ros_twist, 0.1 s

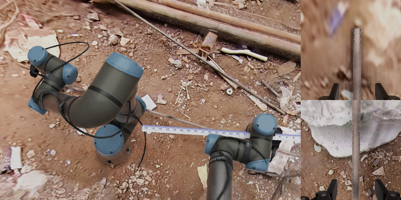R 486 -20 108, 6 -8 -99, -78 -62 1, 58. L -37 646 27, 6 -8 -99, 79 62 -1, 56. Camera 9 -2 1608, 15 23 -96, 84 -55 0

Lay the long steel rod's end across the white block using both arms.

right_twist: {linear: {x: -0.017, y: -0.029, z: 0.163}, angular: {x: -0.02, y: -0.05, z: 0.12}}
right_gripper: {position: 0.077}
left_twist: {linear: {x: 0.000, y: -0.004, z: 0.159}, angular: {x: 0.02, y: 0.02, z: 0.00}}
left_gripper: {position: 0.077}
